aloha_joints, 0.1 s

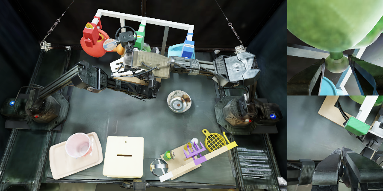R joints -1 26 -36 -29 90 71, 104 50 246, 48 15 -86, 31 -95 0, 0. L joints 8 54 -17 110 93 114, 272 -66 167, 95 -6 31, -25 49 84, 36. Camera -317 -1 840, 45 -1 -89, 2 -100 2
[0.139, 0.939, -0.305, 1.926, 1.616, 1.990, 0.58, -0.015, 0.452, -0.633, -0.506, 1.563, 1.232, 0.00]

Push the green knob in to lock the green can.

[0.153, 0.939, -0.300, 1.951, 1.610, 2.009, 0.00, -0.015, 0.452, -0.633, -0.506, 1.563, 1.232, 0.00]
